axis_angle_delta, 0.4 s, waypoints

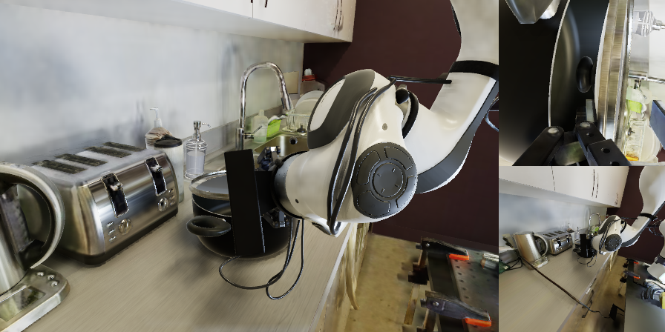R 534 118 155, 62 -68 -39, 25 -30 92, 46. Camera 327 646 396, 38 -87 -33, -92 -40 0

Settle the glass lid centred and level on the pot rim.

position: -0.6 -0.2 -0.2; rotation: 0.67 0.74 -0.05 6.8; gripper: 4.6
